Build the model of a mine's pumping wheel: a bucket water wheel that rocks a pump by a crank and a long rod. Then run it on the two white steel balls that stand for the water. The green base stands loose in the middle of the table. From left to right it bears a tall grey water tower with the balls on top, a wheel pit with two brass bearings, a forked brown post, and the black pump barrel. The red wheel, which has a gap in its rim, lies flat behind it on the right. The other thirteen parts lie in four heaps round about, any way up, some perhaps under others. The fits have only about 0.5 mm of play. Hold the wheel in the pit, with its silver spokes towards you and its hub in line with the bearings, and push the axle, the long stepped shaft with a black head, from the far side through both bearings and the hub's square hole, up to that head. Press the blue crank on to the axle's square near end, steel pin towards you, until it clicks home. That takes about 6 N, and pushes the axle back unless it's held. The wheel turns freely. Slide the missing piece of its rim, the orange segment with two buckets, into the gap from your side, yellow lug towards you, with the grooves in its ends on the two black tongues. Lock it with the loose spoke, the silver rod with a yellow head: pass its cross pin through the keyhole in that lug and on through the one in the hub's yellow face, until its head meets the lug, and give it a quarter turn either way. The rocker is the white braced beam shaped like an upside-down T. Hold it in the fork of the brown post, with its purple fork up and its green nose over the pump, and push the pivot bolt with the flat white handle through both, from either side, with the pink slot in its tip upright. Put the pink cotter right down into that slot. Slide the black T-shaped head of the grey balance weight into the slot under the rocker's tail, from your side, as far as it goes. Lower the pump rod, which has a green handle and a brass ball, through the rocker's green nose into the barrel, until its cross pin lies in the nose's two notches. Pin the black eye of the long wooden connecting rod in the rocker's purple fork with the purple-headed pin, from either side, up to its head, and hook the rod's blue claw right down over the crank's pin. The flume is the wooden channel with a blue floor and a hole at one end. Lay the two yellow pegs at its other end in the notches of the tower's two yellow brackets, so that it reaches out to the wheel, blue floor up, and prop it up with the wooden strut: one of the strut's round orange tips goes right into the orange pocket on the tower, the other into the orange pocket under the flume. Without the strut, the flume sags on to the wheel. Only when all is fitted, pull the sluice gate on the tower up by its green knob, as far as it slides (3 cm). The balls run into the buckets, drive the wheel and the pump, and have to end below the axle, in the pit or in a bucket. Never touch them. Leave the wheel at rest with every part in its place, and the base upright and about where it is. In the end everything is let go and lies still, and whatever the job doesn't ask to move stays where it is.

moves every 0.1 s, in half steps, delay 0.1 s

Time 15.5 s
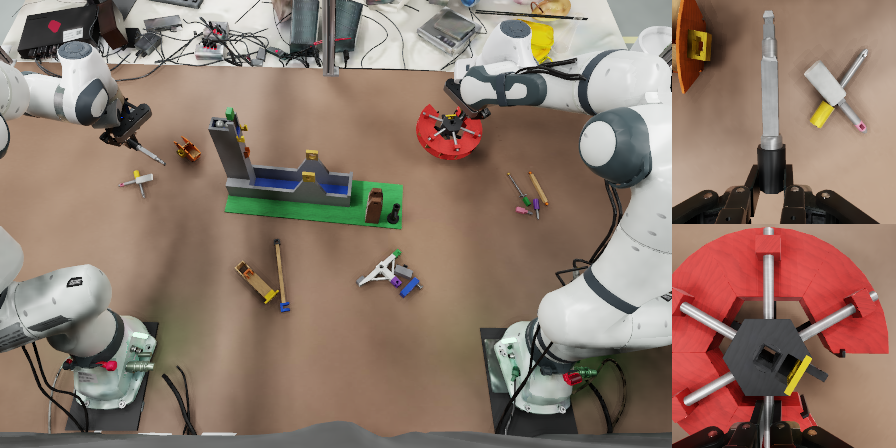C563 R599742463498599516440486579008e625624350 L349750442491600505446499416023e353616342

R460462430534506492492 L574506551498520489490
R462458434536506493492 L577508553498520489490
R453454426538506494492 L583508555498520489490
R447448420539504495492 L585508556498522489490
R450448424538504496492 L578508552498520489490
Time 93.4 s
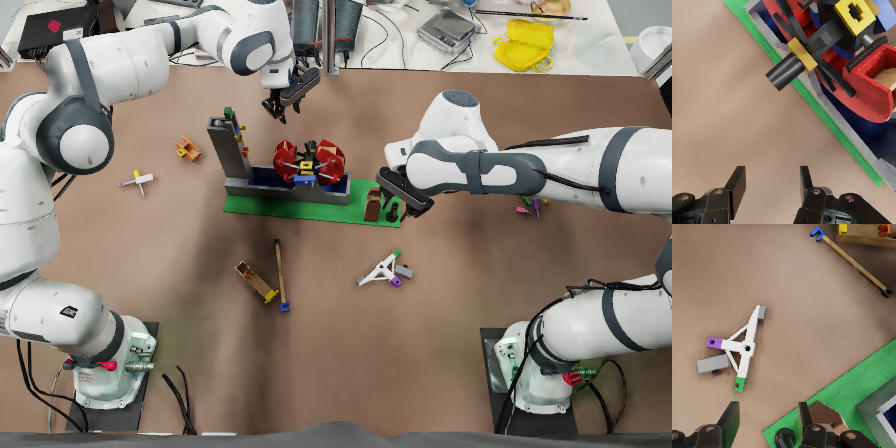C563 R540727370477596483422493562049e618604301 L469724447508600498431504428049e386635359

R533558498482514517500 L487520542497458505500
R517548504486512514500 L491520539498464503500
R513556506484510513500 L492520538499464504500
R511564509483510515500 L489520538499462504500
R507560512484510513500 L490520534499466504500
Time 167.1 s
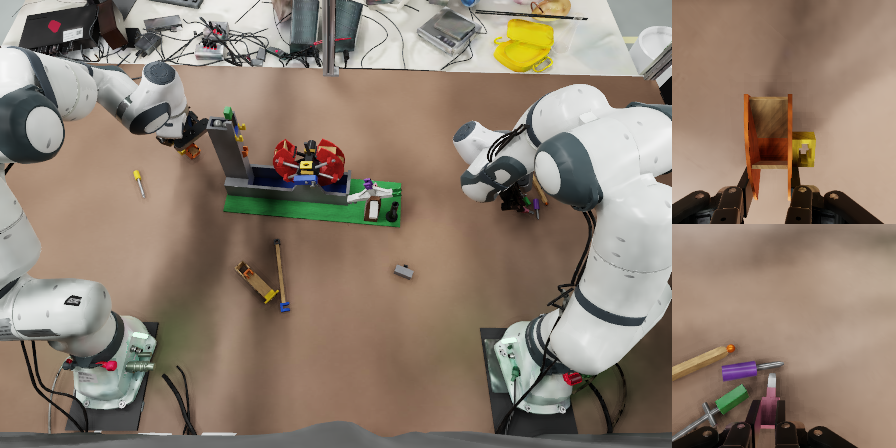C563 R644765399567570477468500405015e606621341 L381760453480596519433501425033e366623352

R458370499503498517490 L512376479494498498490
R428366496505496529490 L517374471492498497490
R401370487505496544490 L527378463493496496490
R382376479505496551490 L532382459492496494490
R373384474505496554490 L534388455492496494490
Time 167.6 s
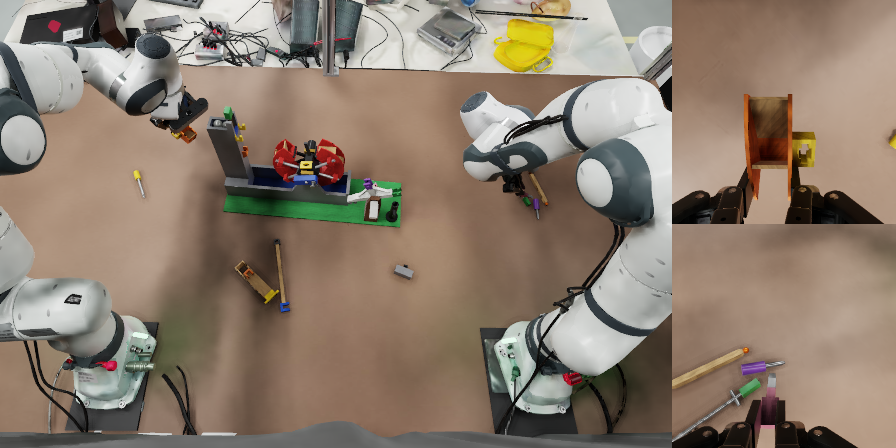C563 R634746402558579479470497405015e614612329 L383740453479596520436502423033e367616343

R369392473507496555490 L535392454492496494490
R383408473506496549490 L535394454493496493490
R397424475506496545490 L537396455493496493490
R408436475505496539490 L538398458493498493490
R413446479504496538490 L539400459492498494490
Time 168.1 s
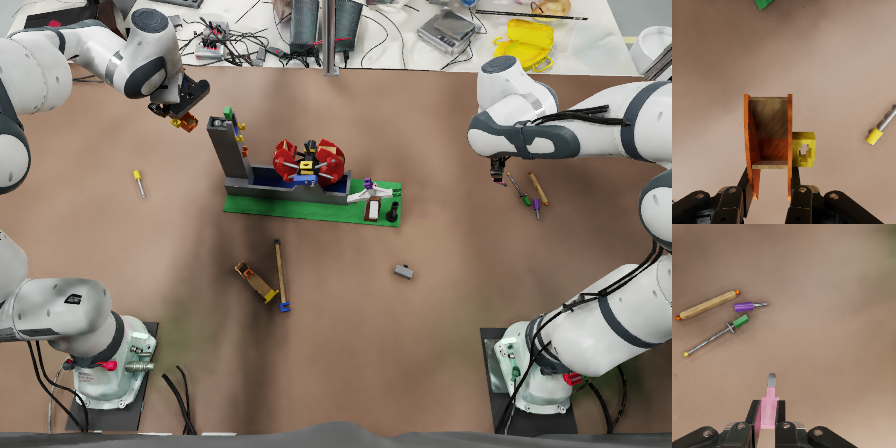C563 R611729402531594484473493404015e624605314 L389722448479596518440502420033e369610332

R411450482506494538490 L543398461493496493490
R411452487508494539490 L547398462493496493490
R405454488510496540490 L550402461493496493490
R403456487509496542490 L553406460493496493490
R411460487510496540490 L551416462491496492490
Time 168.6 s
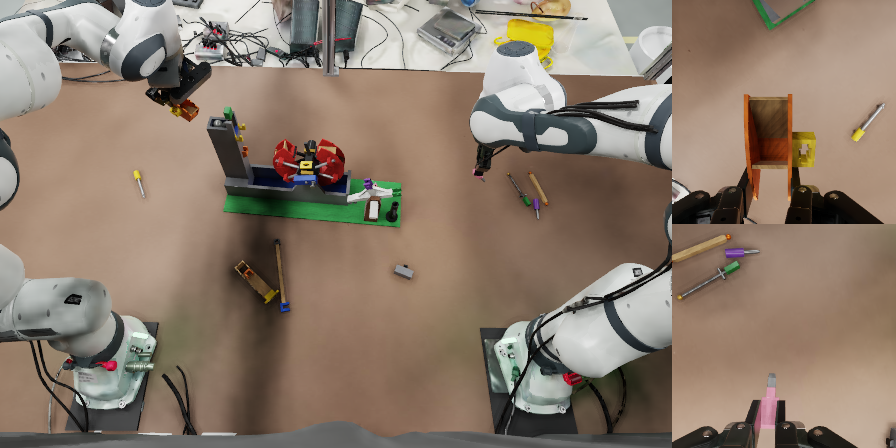C563 R595722401509599488477490403015e628604308 L395706444479596517443502418033e370607324

R409462485510494540490 L553420460491494492490
R406464486511494541490 L553420460492492490490
R415468484511496538490 L551428462494492491490
R413472486511496538490 L555424460494492491490
R411474487511496541490 L560422456492492490490
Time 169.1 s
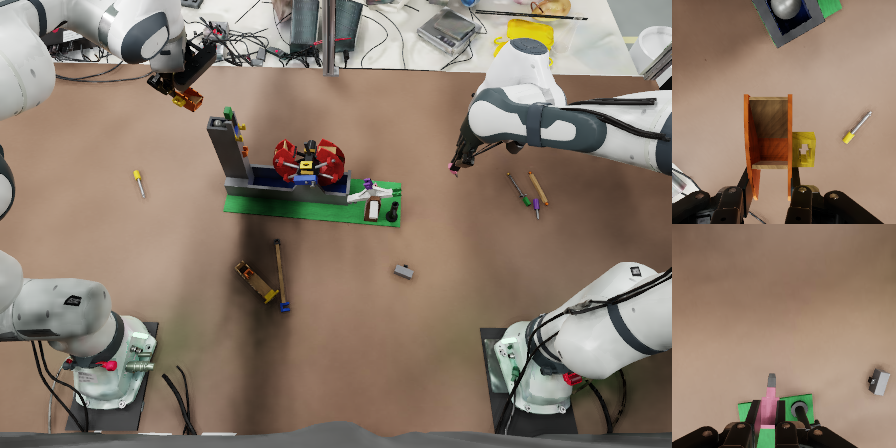C563 R578717402487599493482491402015e631603305 L401693441480597516446503416033e371606320

R418476487511496538490 L557428456492494490490
R416480485511496538490 L564424454492492490490
R412482485511496541490 L568424451492492490490
R418484487511496538490 L566430450492492490490
R417490488512496537490 L573432448492492490490
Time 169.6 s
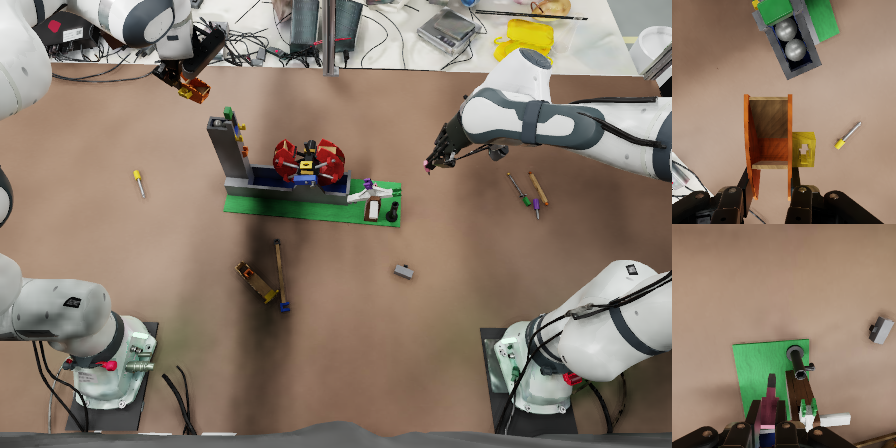C563 R561716402464593498486493401015e631603305 L409682436480597515452503413033e373605317

R415494492512498537490 L577434445491490489490
R425496494510498533490 L570444448491492489490
R428504496511498531490 L577450445491490489490
R430512501510498528490 L585456441491490489490
R432516505511498527490 L588460439491488489490
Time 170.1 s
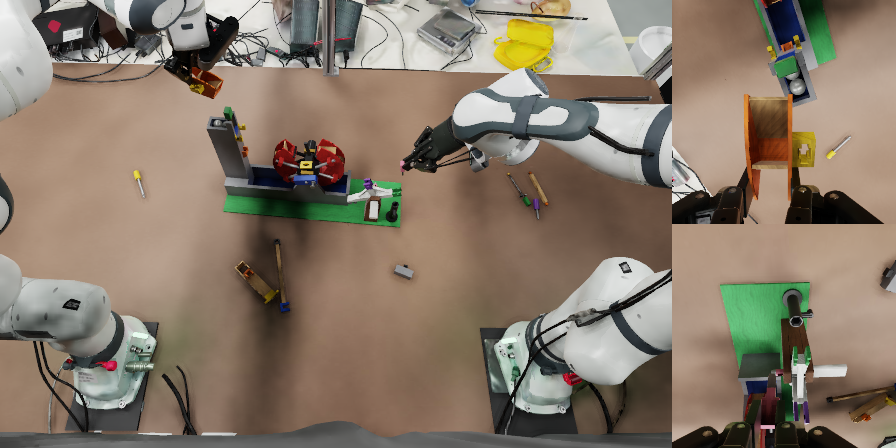C563 R545715400443582503490497401015e630603306 L419672430481597513458504409033e374605316

R436522506510500521490 L595472436491488489490
R440524508510500521490 L601486435489488488490
R445520511510500518490 L600496436489488488490
R461520512507500512490 L598514438487488487490
R474522514506500506490 L599528441486488488490
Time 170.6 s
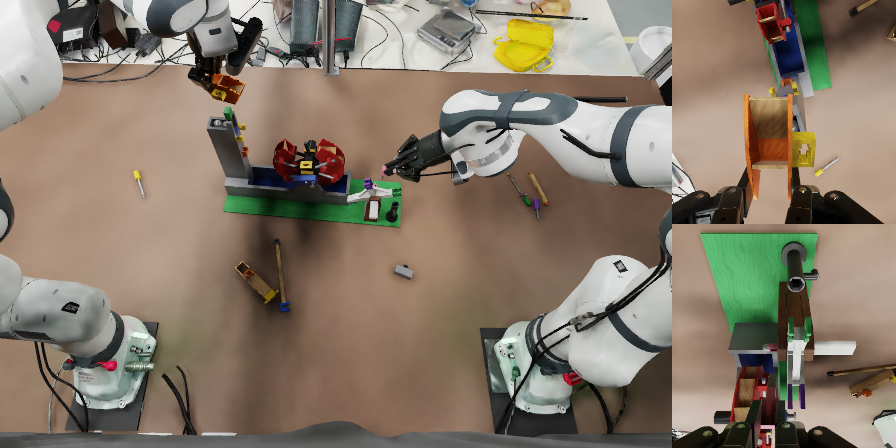C563 R534719399431572507491500400015e623604309 L433669421482598512467506406033e376605315

R484520513 L592536444486488488490
R489520509 L589548446486488488490
R490518508 L585558448486490488490
R489518505 L585564448488490490490
R489512505 L569550457488494490490
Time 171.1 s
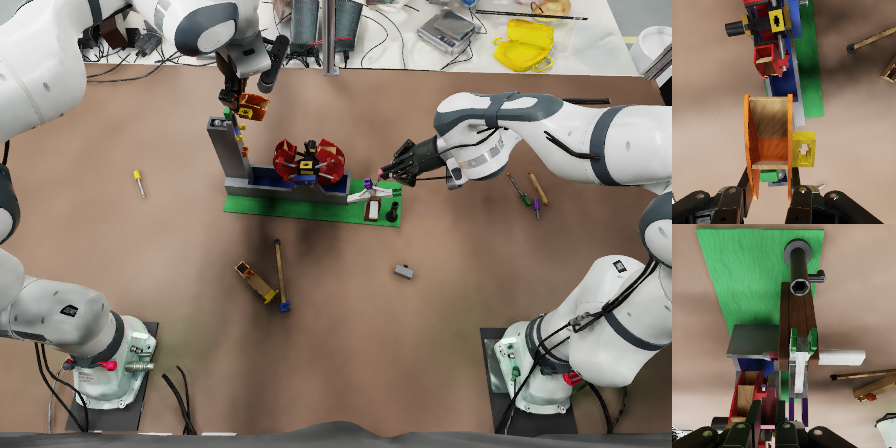C563 R533724399431572508491502400015e619605311 L447677414483598509477505403033e378606318

R488506507 L565554456489494491490
R490500508 L564558458489494491490
R490496508 L567568456491492492490
R490494508 L557554461491496492490
R490494508 L554560461491496492490
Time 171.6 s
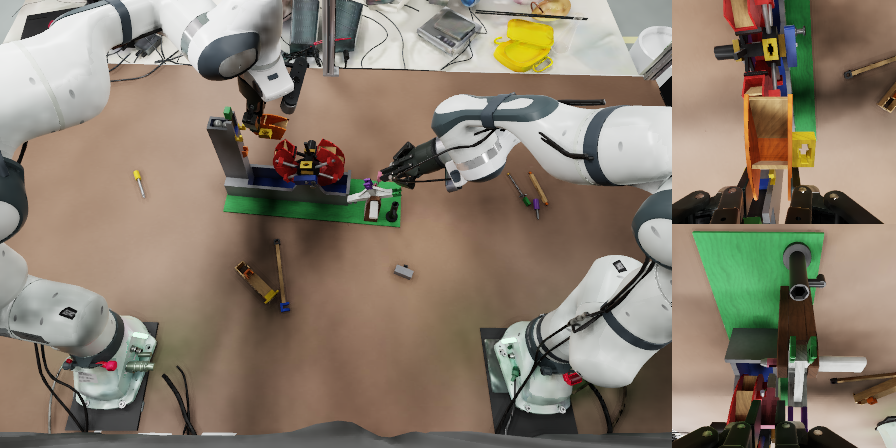C563 R533725399431572508491502400015e618605312 L456689408485599506483504402033e380607321

R490496508 L553562463493496493490
R492500504 L553566463493494493490
R496502502 L556574463492494494490
L555578464493494496490
L548566471495496497490
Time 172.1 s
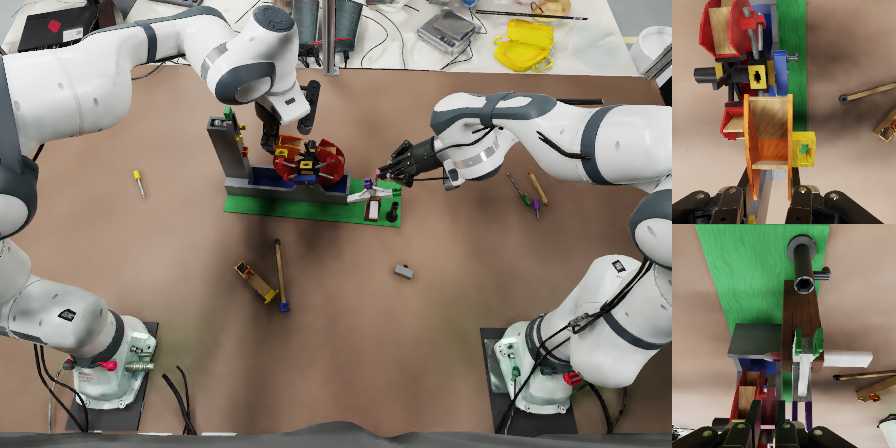C563 R532725400430571508491502400015e617606312 L464701403488599503488502401033e383609324

L541560477
L537550481497498498490
L531542482
L526528486
L522520495
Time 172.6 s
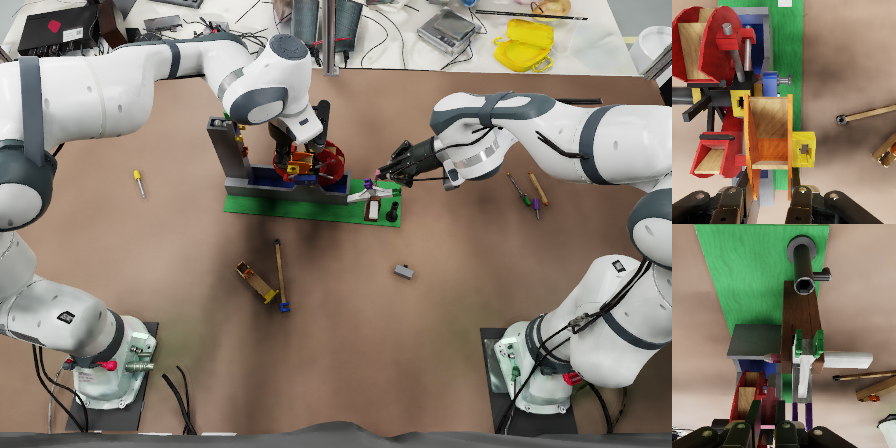C563 R532725400430571508491502400015e616606313 L469713400488599502492501400033e385611329

L521514504
L519510510
L519508510
L520504513
L519500518
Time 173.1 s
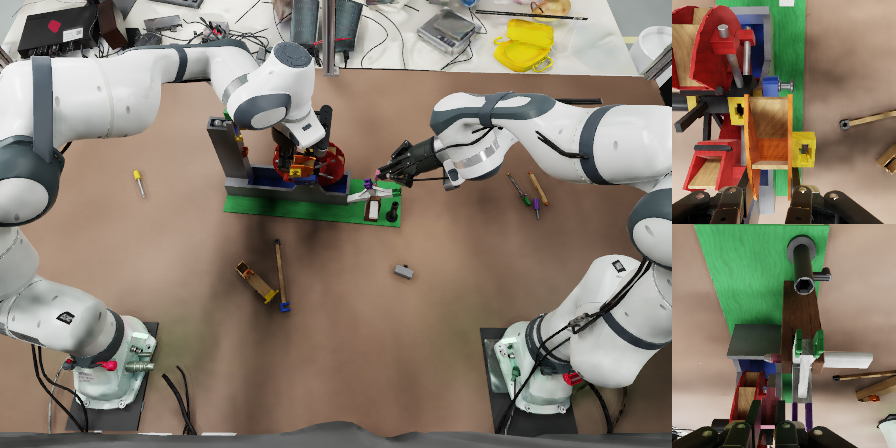C563 R532725400430571508491502400015e616606313 L470717401488599502492501400033e386613331

L520498520
L519496522
L518496517
L515496510
L514494504
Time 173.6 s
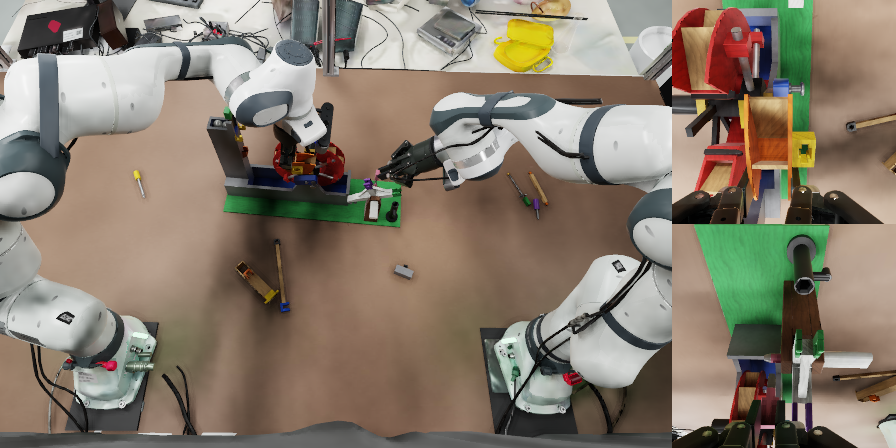C563 R532725400430571508491502400015e616606313 L471718403489599502492501400033e386614333

L512492503
L512492503
L512492503
L511494502
L508496498
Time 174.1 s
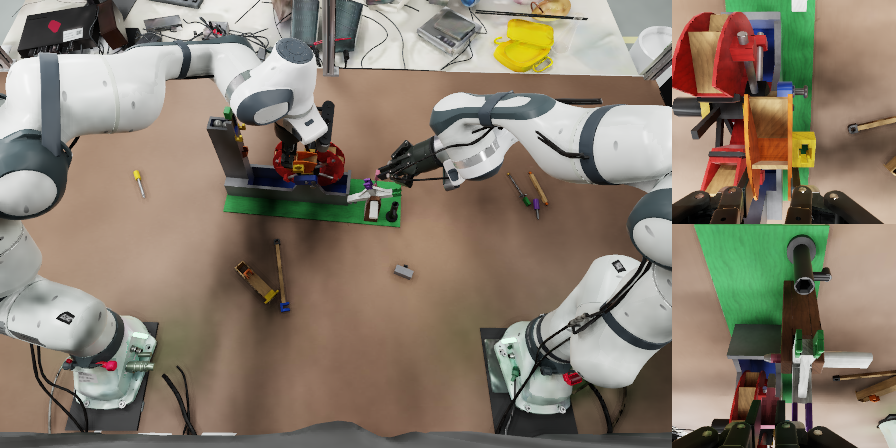C563 R532725400430571508491502400015e616606313 L472717404489599502492501400033e387614334

L505498496
L502498497
hold
hold
hold
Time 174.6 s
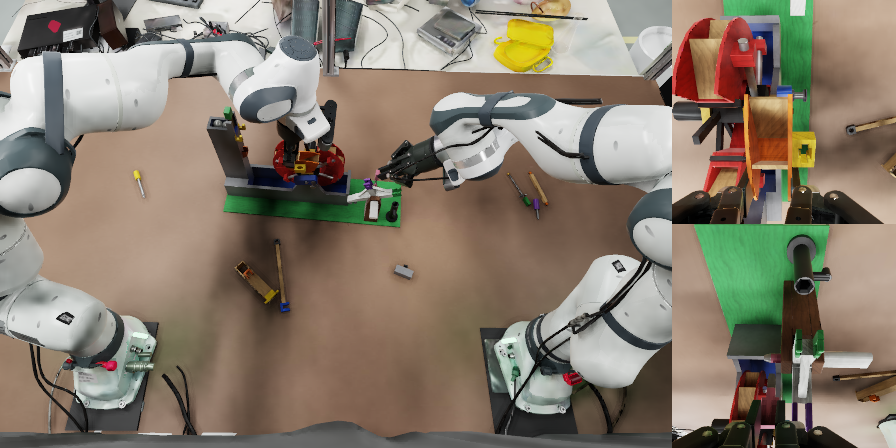C563 R532725400430571508491502400015e616606313 L473717404489599501491500400033e387615335

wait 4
L498500503
L497500508
L498500511
L498500513
L500500514
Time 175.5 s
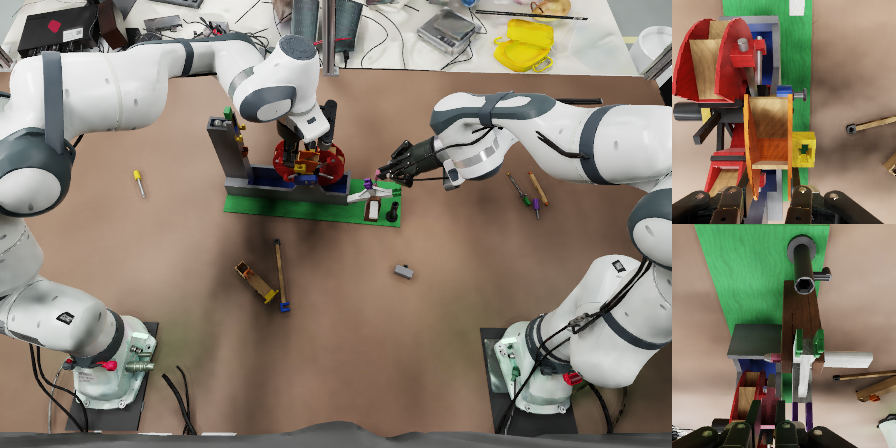C563 R532725400430571508491502400015e617606313 L473717405489599501491500400033e387615335

L501502517
L501504513
L502506511
L502506508
L501504506
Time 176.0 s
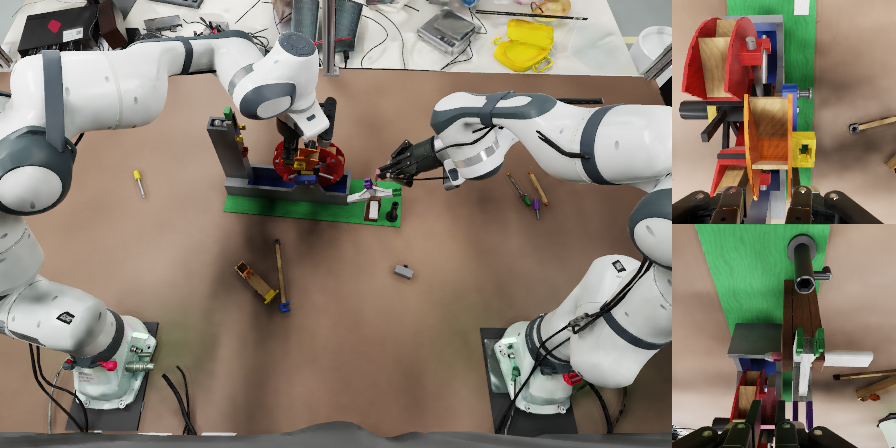C563 R532725400430571508491502400015e617606313 L473716406489599501491500400033e387616336

L501504506
L501502506
L501502506
L501502503
hold
hold
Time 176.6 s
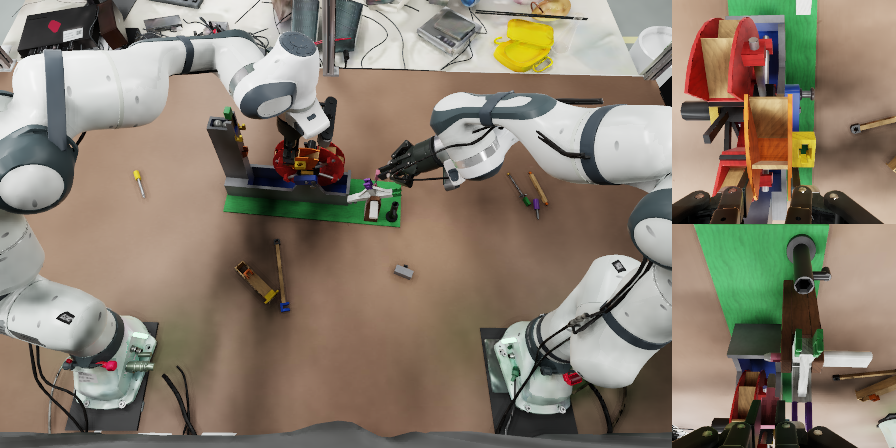C563 R532725400430571508491502400015e617606313 L473717407489599501491500400033e387616337

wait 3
L499500502
L499500504
L498500506
L500500507500498500490
L500500507
L500500507
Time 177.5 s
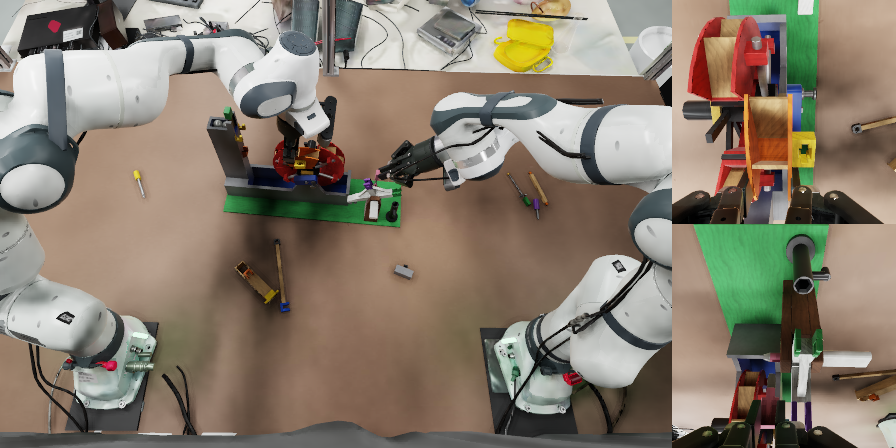C563 R532725400430571508491502400015e617606312 L473717407489599501491500400033e388616337

L502502508
L502502508
L502502508
L502502508
L502502511
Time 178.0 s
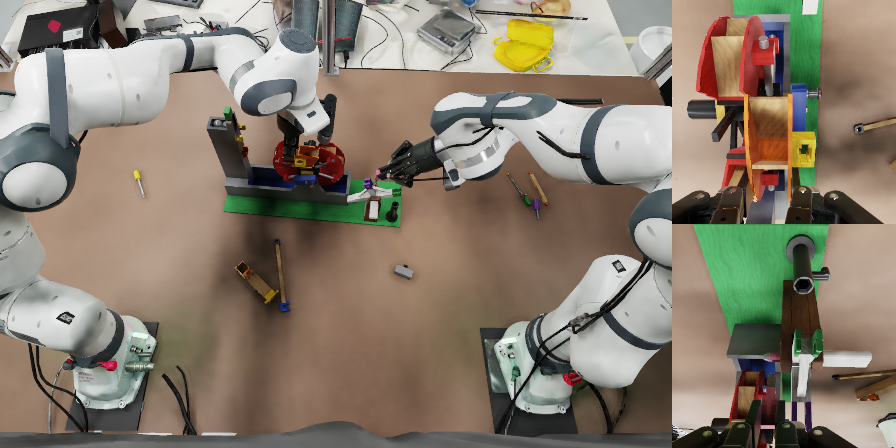C563 R532725400430571508491502400015e617606312 L473717409489599501491500400033e388617338

L501502513
L502502516
L502502516
L503502517
L503502517
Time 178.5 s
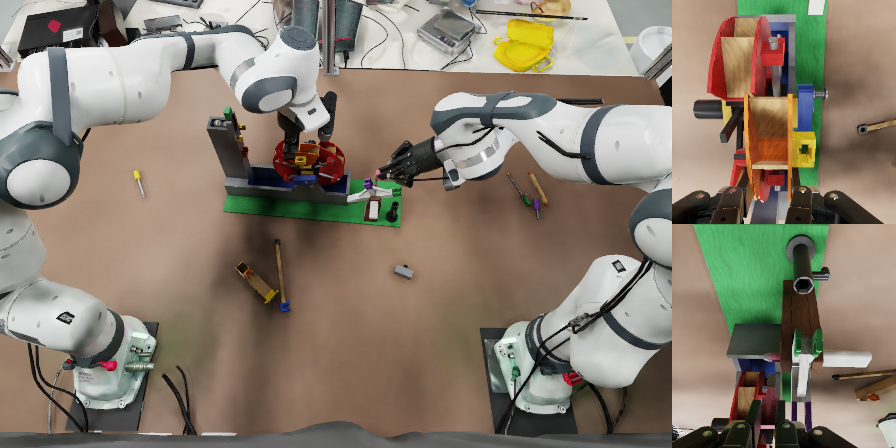C563 R532725400430571508491502400015e617606312 L473717410489599501492500400033e388618339

L503500517
L502500516
L502500516
L502500516
L503500517
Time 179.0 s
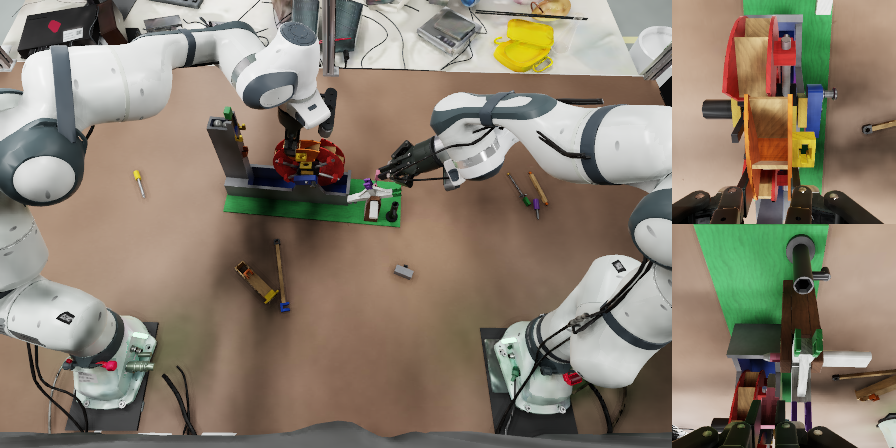C563 R532725400430571508491502400015e617606312 L473717413489599501492500400033e388619341

L503500517
L502500518
L502500518
L503500517
L503498517
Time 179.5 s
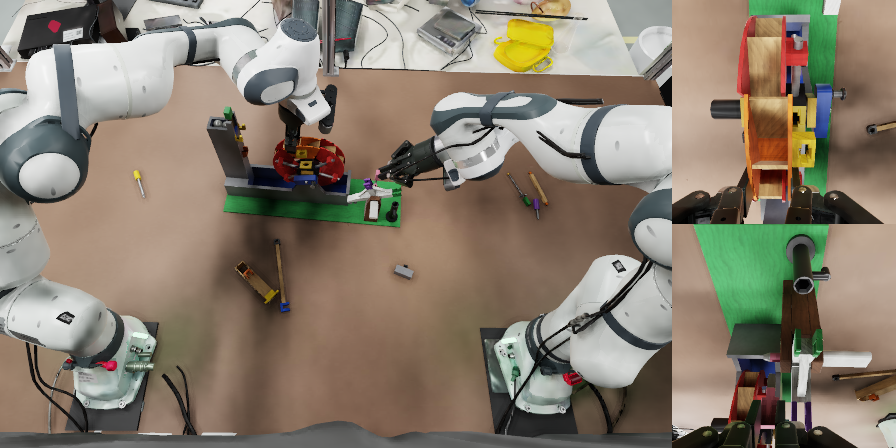C563 R532725400430571508491502400015e617606312 L473717416489599500492500400033e389620343

L502498516503500499490
L501496517
L503496514
L503496514
L503496514
L503496514
L503496514
L503496514
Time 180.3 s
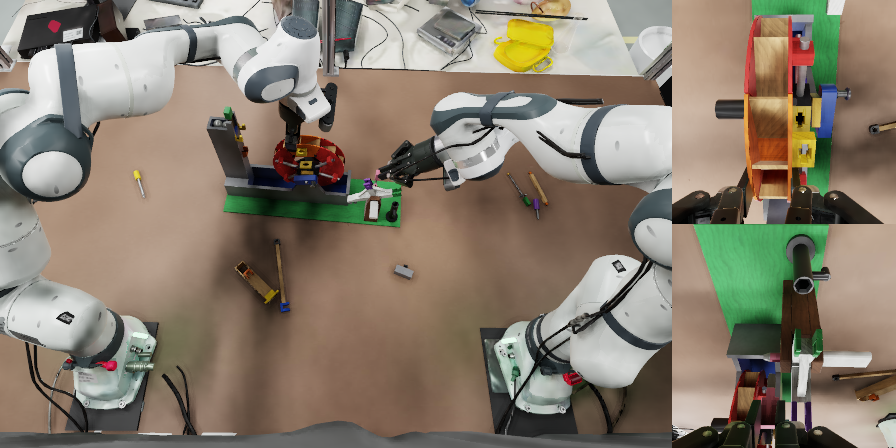C563 R532725400430571508491502400015e617606312 L474717417489599500492499400033e389621343

L501496513
L501498513
L501498513
L501498513
L500498507
L500500500500500500490
L500500500500500500526
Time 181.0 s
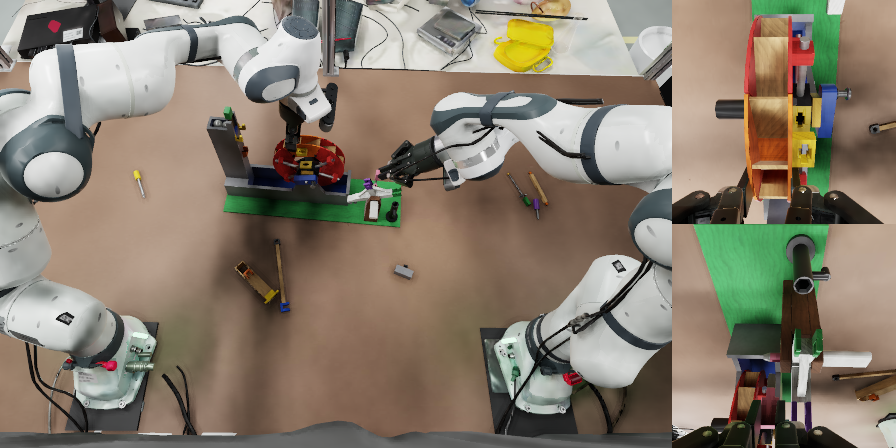C563 R532725400430571508491502400015e617606312 L474717417489599500492499400033e389621343

L500500500500500500526
L500500500500500500526
L501502496498500499518
L502504489497500501506
L504506486
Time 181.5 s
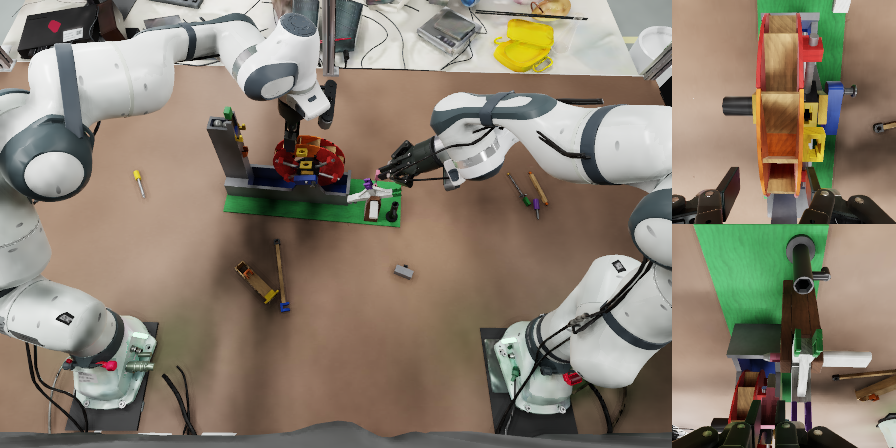C563 R532725400430571508491502400015e617606312 L473716418489599501492500400059e389621343

L503506488
L502504489
L500502493
L498500496
L498498496
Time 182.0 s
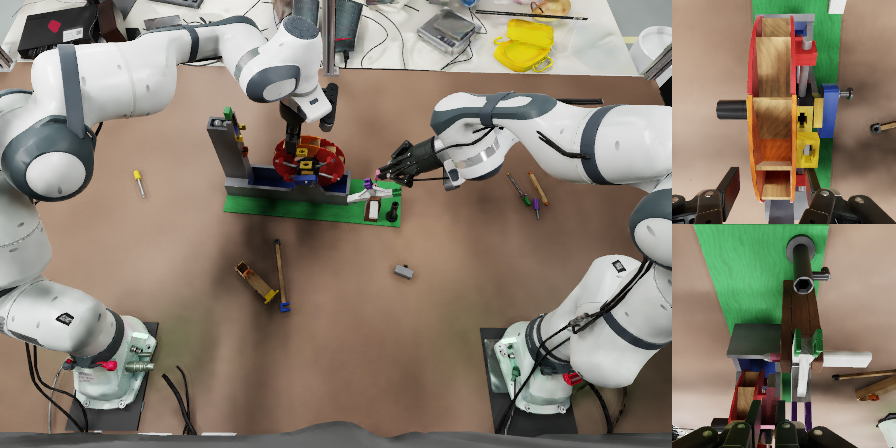C563 R532725400430571508491502400015e617606312 L474717417489599500491499400059e390621344

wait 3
L501490498
L501484498
L502474497
L505468496
L506462494
L507458493
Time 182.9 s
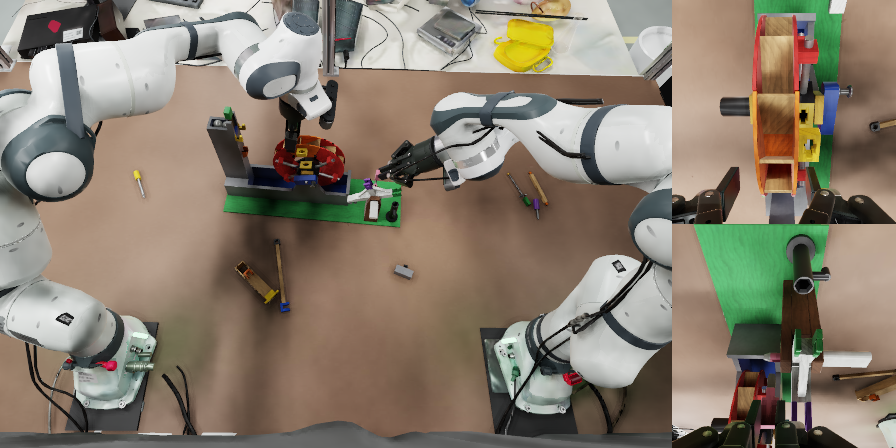C563 R532725400430571508491502400015e617606312 L473715418488599500492499400059e390621343

L508446491
L509434489
L519432482511504495500
L532432473522508493500
L540450462535512490500
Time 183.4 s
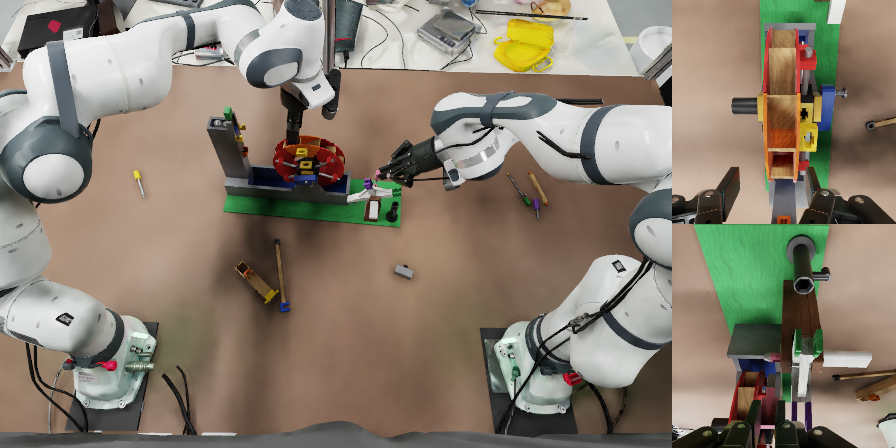C563 R532725400430571508491502400015e617606312 L476706418489599502492501400059e390620342

L541468455547514490500
L534490453555514493500
L528504451558514495500
L525512452559514494500
L525516454558514493500
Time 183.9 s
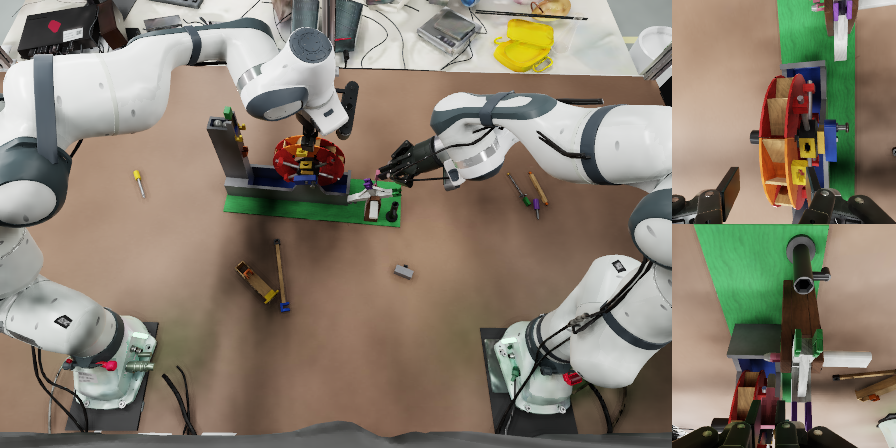C563 R532725400430571508491502400015e617606312 L488702412498596529484528405059e389614331

L524522456558514493500
L526526457558514493500
L530532458556514491500
L534536455553516492500
L537542455553516492500
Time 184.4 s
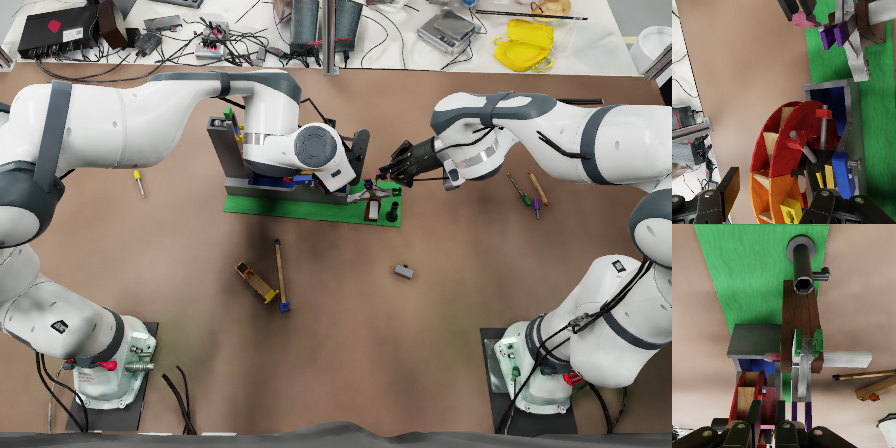C563 R532725400430571508491502400015e617606312 L496708405505579561479560423059e390611324

L541550455553516492500
L544558459548514493500
L540562464539512495500
L538558472531512497500
L528544483523510498500
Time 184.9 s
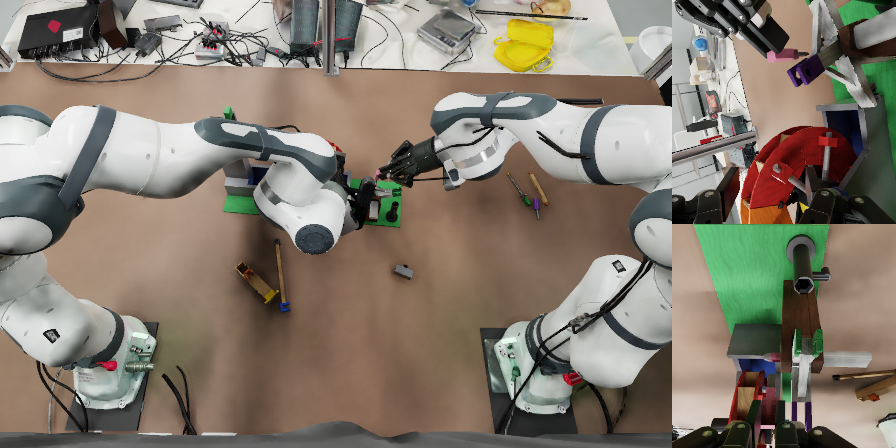C563 R532725400430571508491502400015e617606312 L504715397513556582477582448059e397614324

L522536488518508498500
L518528490517506497500
L518522490517506497500
L519522489514508497500
L519524489513508499500
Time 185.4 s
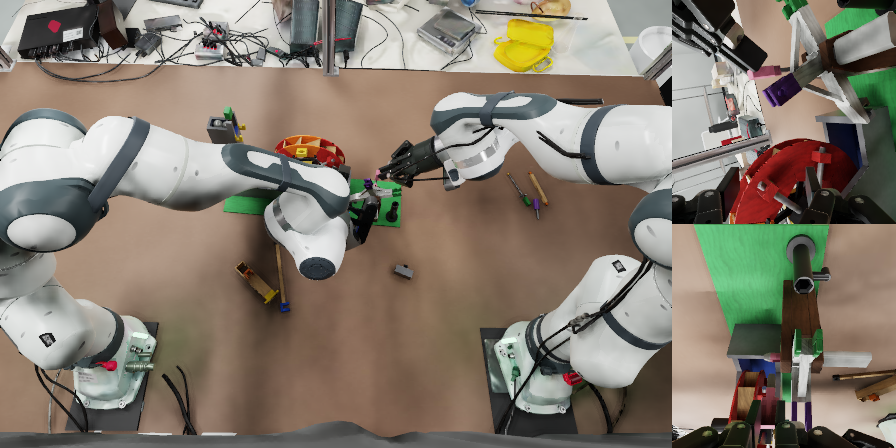C563 R532725400430571508491502400015e617606312 L506721395515546588477588458059e402618326

L519524489511508498500
L518524490511506498500
L518522490509506497500
L515518491507506497500
L514514493504506498500
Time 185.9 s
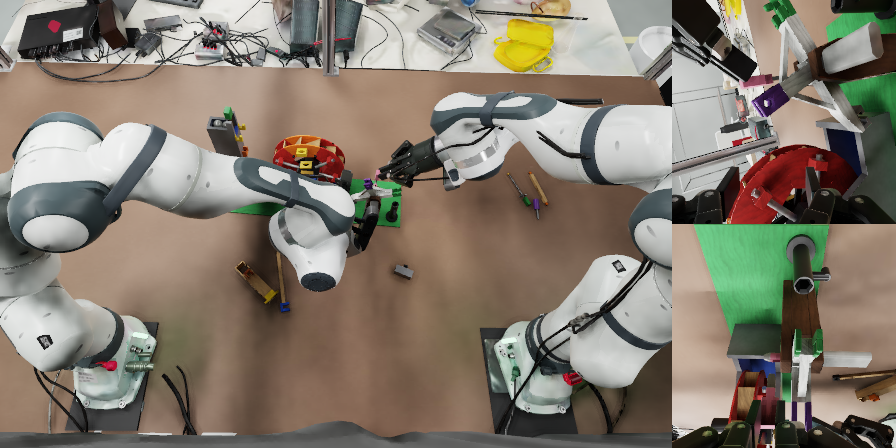C563 R532725400430571508491502400015e617606312 L508724394516540590477590464059e406620327

L512508496503506499500
L511506498503506499500
L511506498503506499500
L509506497503506499500
L508508496
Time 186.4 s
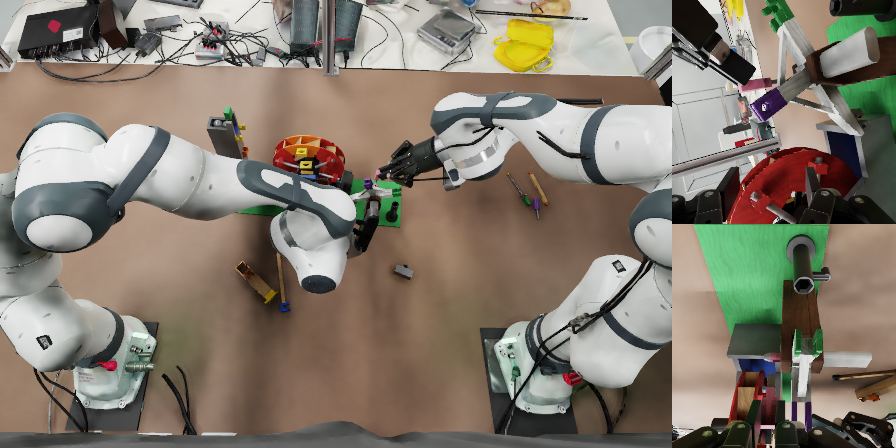C563 R532725400430571508491502400015e617606312 L509724394517539591476591466059e407620327

L506508494
L502506497
hold
hold
hold
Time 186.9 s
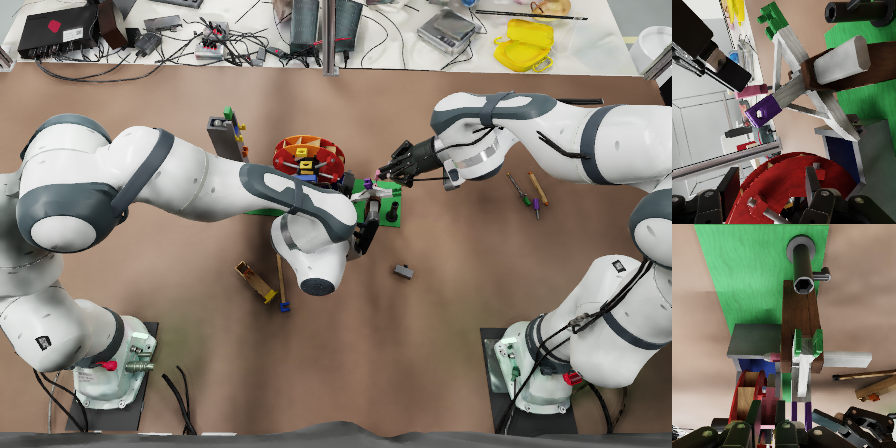C563 R532725400430571508491502400015e617606312 L510725393519538591476591467059e407621327

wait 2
R500504500
R500508500
R501512498
R500516500497500501490
R500520500
R497522501
R496520502
R494516506
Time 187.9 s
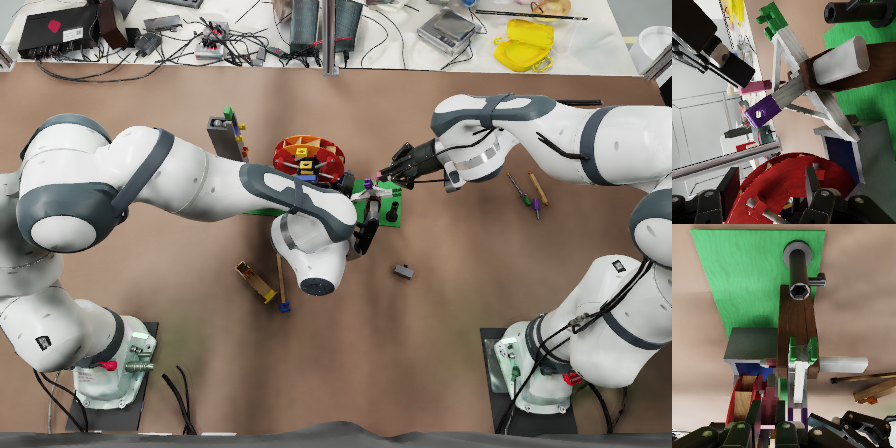C563 R532726399430571507491502400015e617606312 L510726393519538590476591466059e407621327

R493514507
R493514507
R493514507
R493514507
R493512507
R494508508
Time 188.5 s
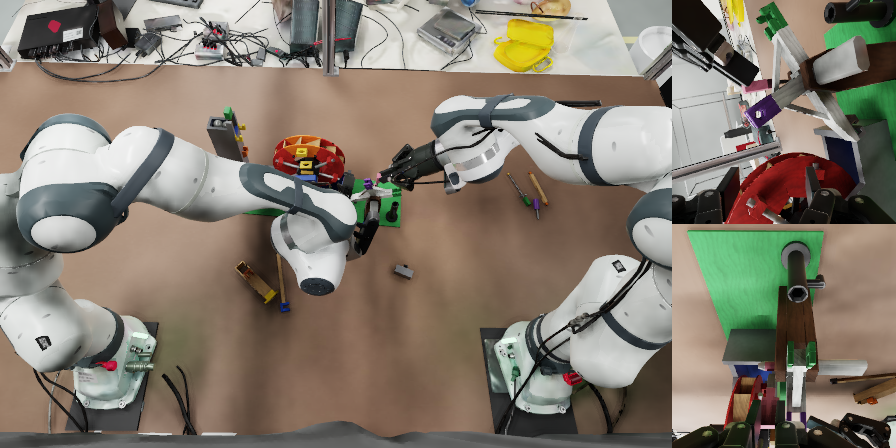C563 R533727398430571508491501400015e616606313 L510726393519538590476591466059e407621327

R494506508
R494502506
R496498507
R498496503
R499494502
